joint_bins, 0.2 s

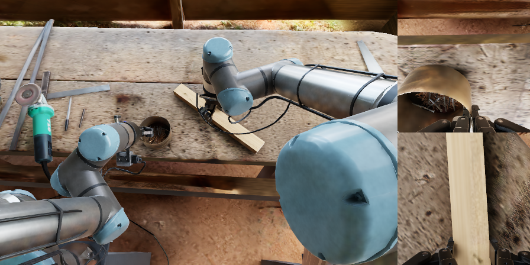R joints 111 -61 101 -130 -90 333, 520 -21 22, 0 0 -100, -74 67 0, 48. L joints 42 -84 151 -181 -66 -43, 435 233 47, 54 0 -84, 0 100 0, 6. Camera 76 -10 763, 44 5 -89, 5 -100 -3

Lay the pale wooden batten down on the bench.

128 128 128 128 128 128 23 128 128 128 128 128 128 1
